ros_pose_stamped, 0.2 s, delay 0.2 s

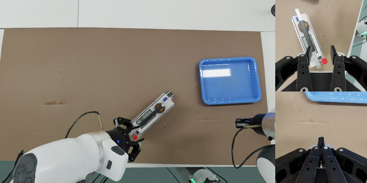R 388 -439 222, 0 0 -100, 10 -99 0, 0. L 349 -10 325, 7 -56 -82, -93 -33 15, 42. Camera 440 -9 867, 11 1 -99, 1 -100 0
right_pose: {position: {x: 0.3875, y: -0.4393, z: 0.2217}, orientation: {x: -0.999, y: -0.051, z: -0.001, w: 0.000}}
right_gripper: {position: 0.0000}
left_pose: {position: {x: 0.3489, y: -0.0104, z: 0.3251}, orientation: {x: 0.792, y: -0.534, z: 0.194, w: 0.223}}
left_gripper: {position: 0.0423}

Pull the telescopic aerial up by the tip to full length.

right_pose: {position: {x: 0.3876, y: -0.4393, z: 0.2217}, orientation: {x: -0.999, y: -0.051, z: -0.001, w: 0.000}}
right_gripper: {position: 0.0002}
left_pose: {position: {x: 0.3230, y: 0.0236, z: 0.3001}, orientation: {x: 0.736, y: -0.574, z: 0.273, w: 0.233}}
